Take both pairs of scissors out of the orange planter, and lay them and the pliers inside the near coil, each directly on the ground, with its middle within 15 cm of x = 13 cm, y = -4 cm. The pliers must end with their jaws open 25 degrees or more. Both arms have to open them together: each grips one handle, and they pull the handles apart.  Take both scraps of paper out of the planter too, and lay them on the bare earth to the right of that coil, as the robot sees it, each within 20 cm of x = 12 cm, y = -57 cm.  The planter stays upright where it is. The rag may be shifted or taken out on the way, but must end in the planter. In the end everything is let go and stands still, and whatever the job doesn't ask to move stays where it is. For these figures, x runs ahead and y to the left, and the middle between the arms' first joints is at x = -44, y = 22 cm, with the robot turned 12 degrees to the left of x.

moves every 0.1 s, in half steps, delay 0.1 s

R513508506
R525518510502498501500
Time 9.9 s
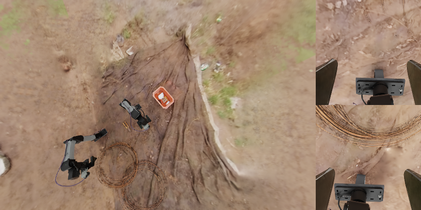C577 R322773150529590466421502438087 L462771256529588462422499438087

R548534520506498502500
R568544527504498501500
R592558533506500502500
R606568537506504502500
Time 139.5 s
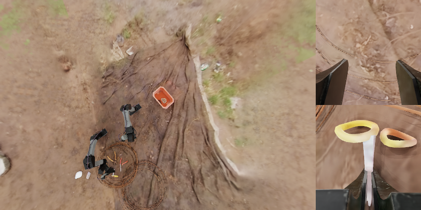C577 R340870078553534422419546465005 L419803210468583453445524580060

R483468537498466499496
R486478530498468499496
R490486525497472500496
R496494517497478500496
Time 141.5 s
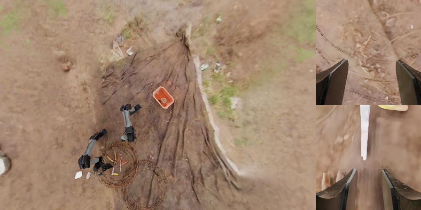C577 R328869093564538434425549456033 L419803210468583453445524580060

R515326481483496496510
R517338483484496495513
R515360494490496497507
R514380498493496497509
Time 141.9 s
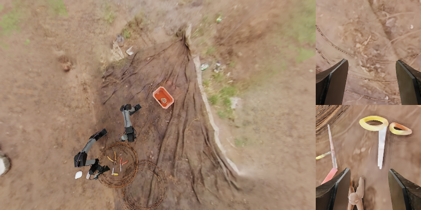C577 R328850092564537433425547454049 L419803210468583453445524580060

R514386498493496497506
R515392494488496496507
R516394490485496496500
R516404487484496495500
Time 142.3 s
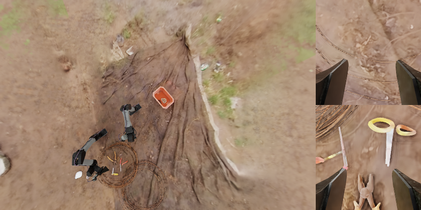C577 R327844093564540434424549457058 L419803210468583453445524580060

R517410483481496495500
R516414480478496495500
R518412478477496494500
R517410475477496494500
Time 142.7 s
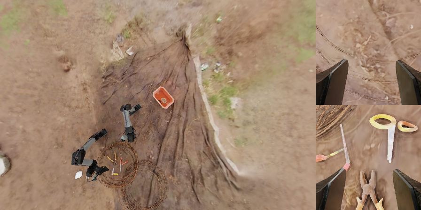C577 R327843094564542436424550458059 L419803210468583453445524580060

R517410475477496494500
R514416476477498494500
R509434482483498496500
R506464489490500497500
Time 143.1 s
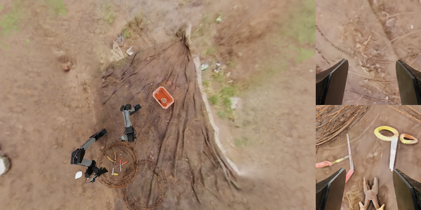C577 R328835092565537433425548454059 L419803210468583453445524580060

R505484494494500498500
R504498498
R504498498
R504500498
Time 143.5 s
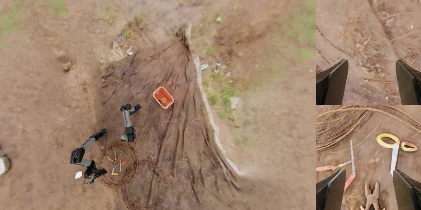C577 R328832091565535432425546452059 L419803210468583453445524580060

hold
R503504503
R503506503
R500506503
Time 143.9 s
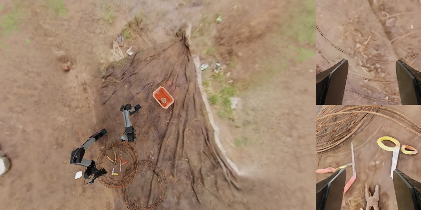C577 R329831091565533432426546452059 L419803210468583453445524580060

R500508503
R499508502
R499508502
R499508502
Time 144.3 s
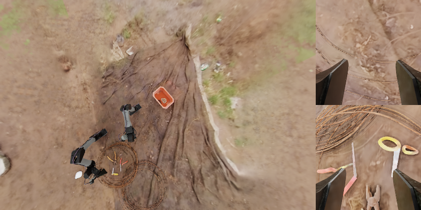C577 R329831091565533432426546451059 L419803210468583453445524580060

R499508502
R499508502
R499508502
R499508502
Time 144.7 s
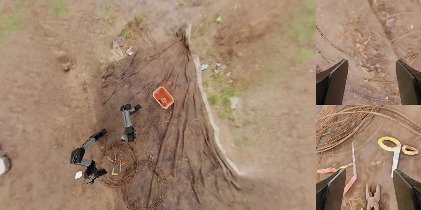C577 R329831091565533432426546451059 L419803210468583453445524580060

R499506502
R499506502
R499506502
R499506502
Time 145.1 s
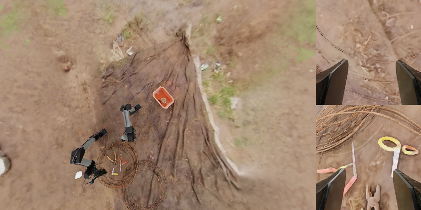C577 R329831091565533432426546451059 L419803210468583453445524580060

R499506502
R499506502
R499506502
R499506502
R499506502
R499506502
done
